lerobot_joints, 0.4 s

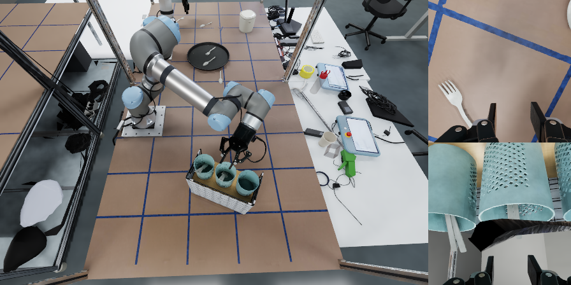R joints 56 -63 80 -102 -151 -85, 489 -823 325, -52 -70 -48, 80 -60 0, 40. L joints -13 -100 -119 -52 90 55, 238 809 102, 0 0 -100, 37 -93 0, 40. Camera 427 -1104 1022, 2 48 -88, 100 -4 0
{"right_j1.pos": 56.4, "right_j2.pos": -63.3, "right_j3.pos": 79.9, "right_j4.pos": -102.1, "right_j5.pos": -150.7, "right_j6.pos": -84.6, "right_grip.pos": 45, "left_j1.pos": -13.3, "left_j2.pos": -99.6, "left_j3.pos": -118.7, "left_j4.pos": -51.5, "left_j5.pos": 90.0, "left_j6.pos": 54.7, "left_grip.pos": 46}

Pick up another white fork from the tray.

{"right_j1.pos": 56.4, "right_j2.pos": -63.3, "right_j3.pos": 79.9, "right_j4.pos": -102.1, "right_j5.pos": -150.7, "right_j6.pos": -84.6, "right_grip.pos": 46, "left_j1.pos": -19.9, "left_j2.pos": -99.6, "left_j3.pos": -119.8, "left_j4.pos": -50.3, "left_j5.pos": 90.0, "left_j6.pos": 64.8, "left_grip.pos": 45}
